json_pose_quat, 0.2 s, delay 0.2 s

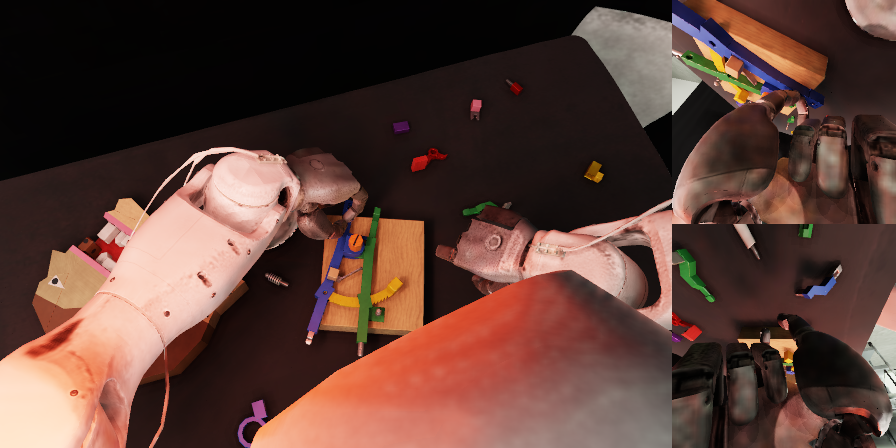R 319 -197 70, 11 -12 -99, -95 -30 -7, 21, tips -50 -78 195, -48 -108 196, -28 -77 96, -8 -81 89, 9 -88 81. L 452 -63 61, -19 -18 -97, 66 -75 1, 0, tips -45 90 186, -45 96 188, -29 79 95, -10 81 92, 9 87 82. Camera 186 62 801, 34 -14 -93, -37 -93 0
{"right": {"position": [0.319, -0.197, 0.070], "rotation": [0.018, 0.803, -0.589, 0.082], "gripper": 0.021, "thumb": [-0.050, -0.078, 0.195], "index": [-0.048, -0.108, 0.196], "middle": [-0.028, -0.077, 0.096], "ring": [-0.008, -0.081, 0.089], "little": [0.009, -0.088, 0.081]}, "left": {"position": [0.452, -0.063, 0.061], "rotation": [0.049, 0.928, 0.349, -0.121], "gripper": 0.000, "thumb": [-0.045, 0.090, 0.186], "index": [-0.045, 0.096, 0.188], "middle": [-0.029, 0.079, 0.095], "ring": [-0.010, 0.081, 0.092], "little": [0.009, 0.087, 0.082]}}

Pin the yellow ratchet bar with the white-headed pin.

{"right": {"position": [0.307, -0.277, 0.044], "rotation": [0.059, 0.792, -0.597, 0.110], "gripper": 0.020, "index": [-0.048, -0.107, 0.196]}}
